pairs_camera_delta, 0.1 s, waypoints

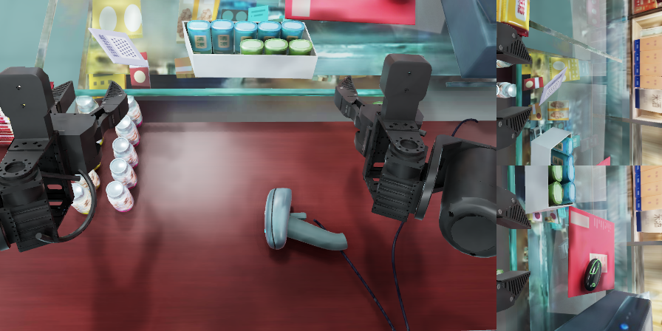R 190 -126 790, 1 -55 83, 100 4 1, 55. L -227 -107 724, -2 -55 83, 100 0 3, 56. Camera 868, 2 -37 -93

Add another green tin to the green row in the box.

R: position x=+32 y=+19 z=+19 rotation rx=-0.3 ry=-0.8 rz=-1.1 grip=+1 | L: position x=+0 y=-1 z=+0 rotation rx=-0.2 ry=-0.1 rz=-0.1 grip=+1
